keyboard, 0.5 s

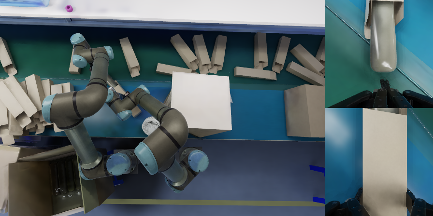R -226 1165 348, 16 96 21, 73 -26 64, 67. L -414 1162 566, 18 96 -20, -75 0 -66, 0. Camera 1194, 3 97 25, 100 -3 0

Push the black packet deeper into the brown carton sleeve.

L> d9 s9 k1 l2
